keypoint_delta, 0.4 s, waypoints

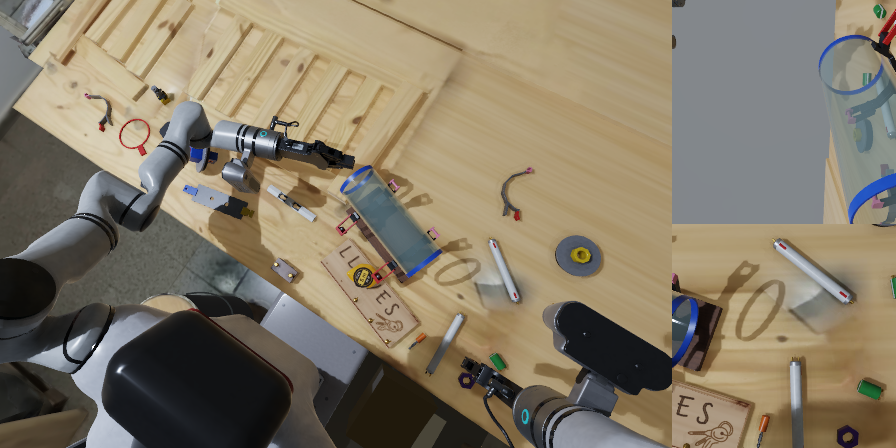R 168 530 -119, 0 100 0, 84 0 -54, 64. L -40 612 245, 96 0 -26, 0 100 0, 13. Camera 763, -10 97 20, 99 10 0

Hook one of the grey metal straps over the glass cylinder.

R500500500500500500500500500 L360461530477589546500603545
